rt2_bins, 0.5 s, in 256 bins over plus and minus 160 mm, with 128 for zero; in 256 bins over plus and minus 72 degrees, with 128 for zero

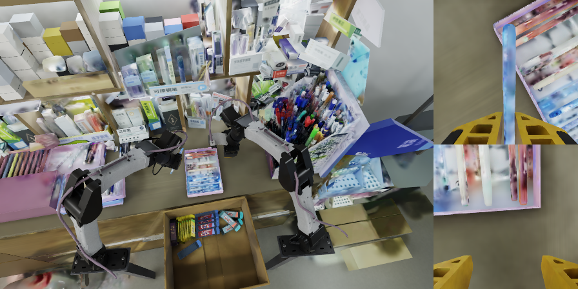R 413 -116 119, 17 29 -94, 98 2 19, 54. L 366 110 109, 37 -18 -91, -42 -91 1, 8. Camera -144 -43 997, 55 -3 -83, -7 -100 -1

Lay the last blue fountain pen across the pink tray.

0 98 86 150 146 137 130 1 123 76 115 136 128 67 253
